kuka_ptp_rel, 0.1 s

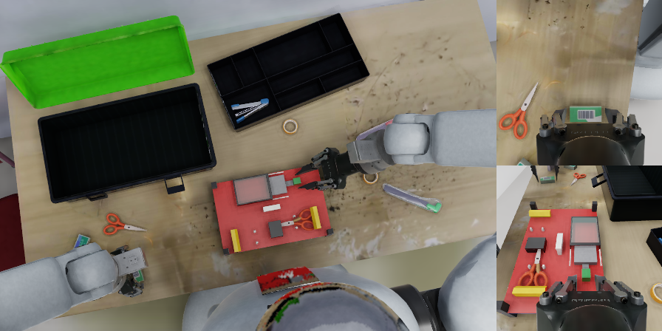R joints 7 35 -101 100 40 5 -18, 294 -115 56, 2 67 -74, 100 -3 0, 28. L joints -6 -17 109 -118 -30 34 7, 179 288 12, 2 -13 -99, -99 -13 0, 65. Camera 95 49 1343, 20 -4 -98, -21 -98 0

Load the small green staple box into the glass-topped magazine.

L: PTP_REL {A1 -1.59, A2 3.09, A3 1.81, A4 1.58, A5 2.31, A6 -6.66, A7 2.27}
L: GRIP(65.9)
